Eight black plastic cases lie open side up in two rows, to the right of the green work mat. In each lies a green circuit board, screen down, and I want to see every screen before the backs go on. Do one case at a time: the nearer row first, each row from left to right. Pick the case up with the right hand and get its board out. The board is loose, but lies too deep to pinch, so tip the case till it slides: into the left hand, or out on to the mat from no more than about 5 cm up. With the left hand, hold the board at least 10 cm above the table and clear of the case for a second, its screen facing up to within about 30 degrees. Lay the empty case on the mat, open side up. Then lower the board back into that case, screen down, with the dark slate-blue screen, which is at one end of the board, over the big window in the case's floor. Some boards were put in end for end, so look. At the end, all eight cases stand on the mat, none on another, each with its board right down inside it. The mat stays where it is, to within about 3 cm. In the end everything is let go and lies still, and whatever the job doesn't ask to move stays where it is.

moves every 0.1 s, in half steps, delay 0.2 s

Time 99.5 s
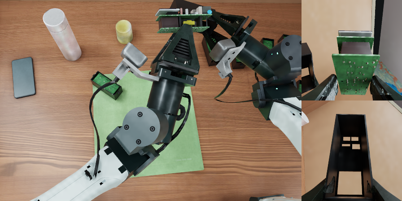C570 R527628342421487560534410526040 L510601317526464590515410459034

R506510500456510509490 L466454462550508523490
R504500500459510510490 L465452460550508523490
R504486500461510511490 L467456459549506526490
R503482501463510510490 L469460458550504528490
R503482501461510511490 L470462456550502528490
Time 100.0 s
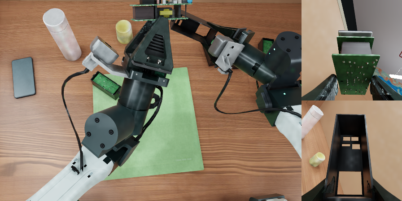C570 R529637341427510567539426554040 L500591314530440574521428433034

R501484502461510511490 L473466457548502529490
R499480503476508509490 L490486468533502524490
R499478503480506510490 L494492472527502524490
R499484503478506509490 L491494478526500522490
R499484503478504509490 L486492480527496520490
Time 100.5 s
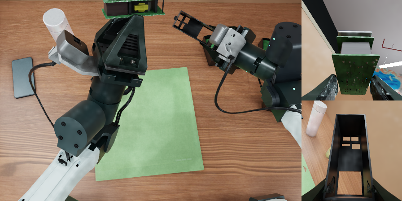C570 R530639340431527568546444569040 L491581310536424554528453416034

R496482506486502508490 L496498484519498516490
R494486507490500506490 L497496486514500514490
R494492507490500506490 L494492485513500510490
R494496507491500504490 L489486483511500506490
R494496507491500504490 L489484483510500505490
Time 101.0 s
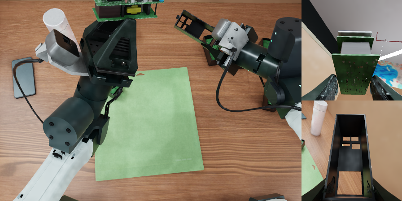C570 R531639339433533566550454573040 L488580308543422546533466412034

R492496507491500504490 L488480479512500504490
R493496509491500505490 L485478478511500502490
R493494509493498505490 L489480478511500500490
R493494509495498504490 L494482479509502501490
R494494511497498503490 L496482480508502499490
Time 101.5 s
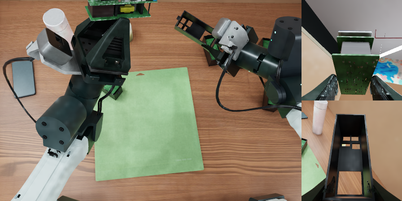C570 R531640339434536566551458575040 L486580308545422544536470411034

R492496512497496503490 L495484481506502500490
R492498507 L495486483506502498490
R494500502 L495486483506502498490
R495498498 L495486483506500498490
R497496497 L496488484
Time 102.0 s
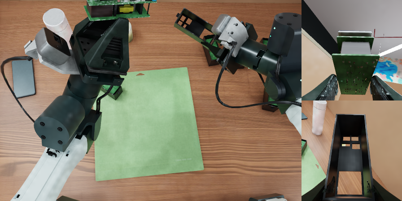C570 R531640340434537565552460575040 L486579308546422543536472411034

L497488486
L497494493
hold
hold
hold
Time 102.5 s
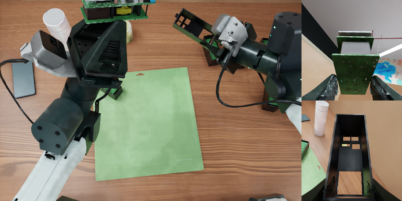C570 R530639340432536564551461576040 L485577305545421541535474410034

R485512484498502501490
R472524468
R459538449492504501490
R458548437487506499490
R460546436485510499490
R480536459489512500490
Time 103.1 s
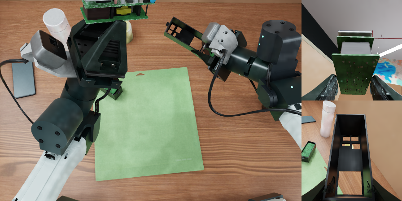C570 R524642334430538561549463579040 L485577305545421541535474410034

R481538462489514500490
R475544458489514500490
R465552443487512499490
R482540460489512500490
R484540463489514500490
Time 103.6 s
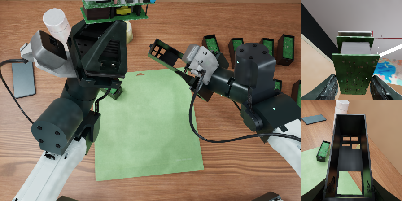C570 R514649324431543558550470581040 L485577305545421541535474410034

R478544459489514500490
R466554445487512499490
R484542463491512499490
R487542466491514499490 L507510512499498503490
R480546460489516500490 L512518525497494503490
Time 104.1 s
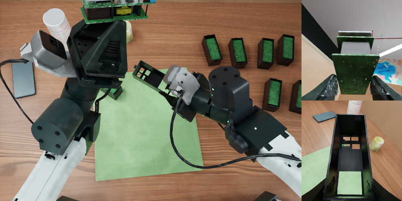C570 R505657313431548555550477583040 L485577305545421541535474410034

R469556448487514501490 L517526538496490506490
R486544465491514499490 L516524537495492504490
R490548469489516500490 L513526534492486507490
R482552466489514500490 L512526532491480510490
R472566455487512499490 L514532535490474513490
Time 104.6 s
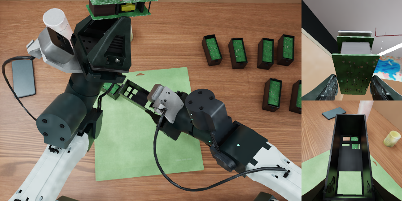C570 R497663304432551553552483584040 L486580309546423544540474412034

R484560470488512496490 L509524522495478508490
R487566473487514494490 L505528519494476511490
R482568470488516496490 L504538522489474515490
R474580461486514497490 L504544522488472518490
R490568474488514496490 L502528510494480513490
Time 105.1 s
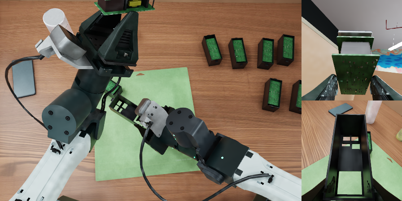C570 R489670296432553550553490584040 L488585315546429554553473419034

R495570481490514495490 L498530507495478515490
R489574483492512497490 L498540511492476518490
R487582477493510494490 L498544511491474521490
R493596481495510491490 L497550510490472525490
R496598491498510494490 L494554507488470530490
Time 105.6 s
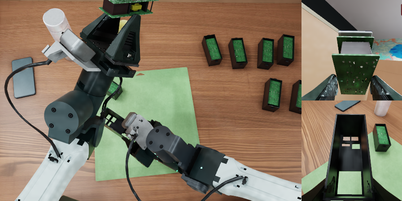C570 R481681290432556547555497583040 L488592318545439565566475429034

R506582498500510494490 L494540502492476524490
R513584501498508490490 L494540500496476527490
R511578506502508493490 L493550503492474533490
R513584506502506493490 L490564502487472539490
R520592503500506489490 L487562499491472542490
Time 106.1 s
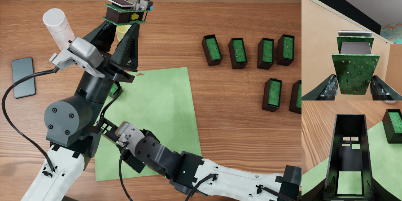C570 R477693288433557547557499582040 L487599319545450574579482441034

R522582502500506489490 L485556495492472546490
R520572503501506491490 L486558497493474548490
R522560502502506493490 L483558496493476548490
R525554503502506493490 L483558496492478550490
R527544502502506493490 L483558496492480550490
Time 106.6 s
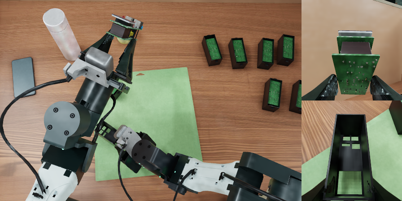C570 R474707289433557547557499582040 L485612319543474586590502456034

R527538502501506491490 L483554494492482552490
R526528501502506493490 L483554494492484552490
R526520501502506493490 L483552494493488554490
R527516502502506495490 L482546492495490553490
R527516502502506495490 L484542491495492553490
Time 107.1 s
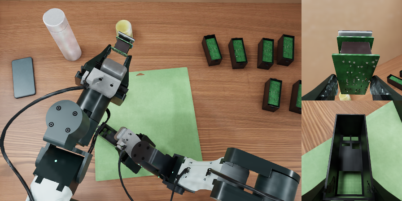C570 R474712289433558547557499582040 L482625318539497592589528463034

R527518502502506495519 L482536492495494553490
R526518501502506495519 L483532494495494553490
R525508499502504493512 L483524494497498553490
R522498496502504495500 L483516494499500552490
R521478492 L484516493499502552490
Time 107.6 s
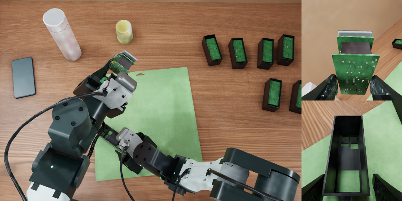C570 R476713289434558548558498582057 L479639315535521591575553460034

R523460487 L483518494499504552490
R521438483 L484520493497506553490
R524432478502500506500 L485522495497508553490
R540432482 L486520497497508553490
R556434489502502506500 L489524498494510552490
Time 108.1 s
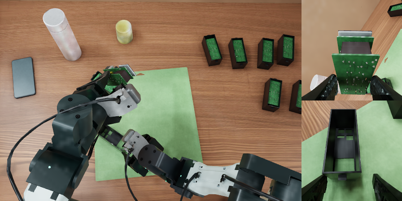C570 R481710287437561549559496581057 L476649313528539588552571452034

R543450494502502506500 L492516501496508538490
R550460506501510504500 L494510502498508533490
R565470513501516502500 L497510499497508531490
R583468519501524502500 L497514499493510533490
R559470520503520503500 L500508500497508525490
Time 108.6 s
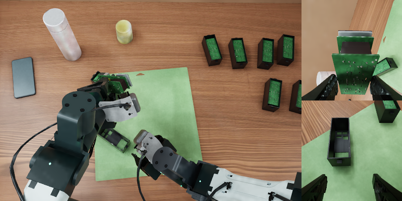C570 R491700285438560550561496579057 L473655311521550584529579446034

R561474524503522503500 L499508503497508525490
R572480526501526502500 L499512498495510526490
R588478528501530502500 L499518498493510531490
R563478523503524503500 L502510499494508524490
R563482523503524503500 L500508500494510524490
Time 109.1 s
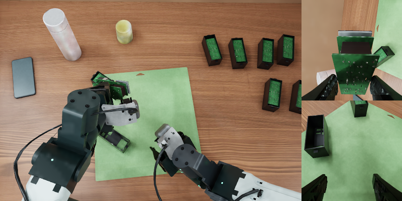C570 R505695289446560559572496570057 L471660310516558580513579440034

R572488526500526500500 L498510501495510526490
R586486529500530500500 L497516499493512531490
R562484521503522503500 L500512500494510524490
R562486521503522501500 L500510500494510524490
R573492523500524500500 L500512500493512526490
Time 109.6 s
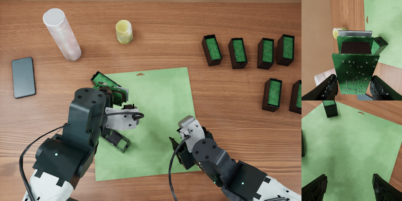C570 R520692294457559568583496556057 L470665308511565575497576435034

R586490529500528500500 L499518498492514529490
R559490520503520501500 L500512500494512524490
R556494517500518500508 L500512500494512524490
R567498517499520498508 L499516498490512525490
R580494525499522498500 L501520497489514528490
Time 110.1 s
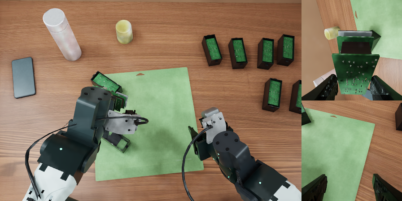C570 R534689300469558576592497540059 L469669307507571570481570431034

R553494516502514499500 L502512499493512522490
R551496515499512498500 L500510500494512524490
R560496517499514498500 L499514498490514525490
R574492525500520500500 L499520498487516528490
R547488516502510499500 L500514500492512523490
